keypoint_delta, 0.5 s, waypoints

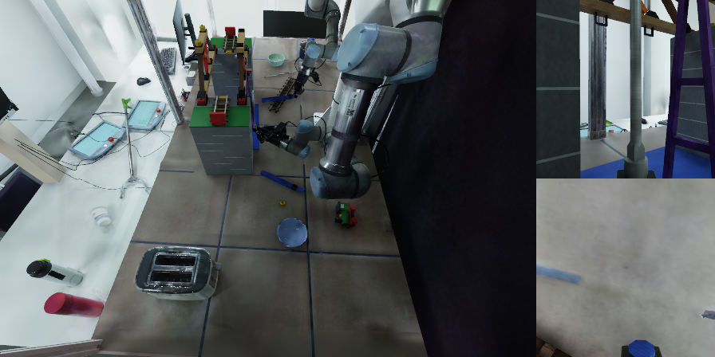R 200 978 1378, -25 97 -5, 21 0 -98, 21. L -58 903 961, -84 0 55, 55 0 84, 20. Camera 1019, 1 82 57, 100 -1 0

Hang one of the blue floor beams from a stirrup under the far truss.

R501470500503499480494499520 L500499500490501485511501518
